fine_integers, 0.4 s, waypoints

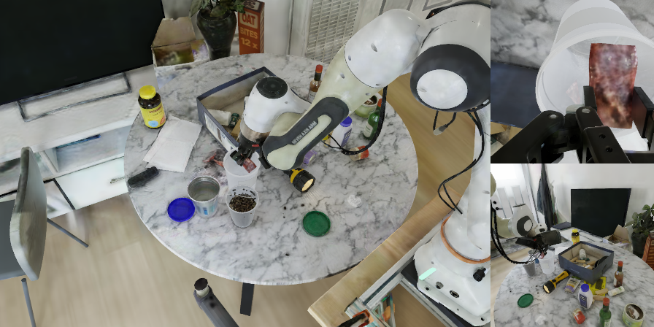R 565 204 165, 25 4 -97, -16 99 0, 32. Camera -15 657 1091, 48 -38 -79, -62 -79 0
56476,20449,16506,-2327,28755,318,3241

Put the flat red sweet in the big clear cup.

58650,20552,11005,-2220,28749,276,4
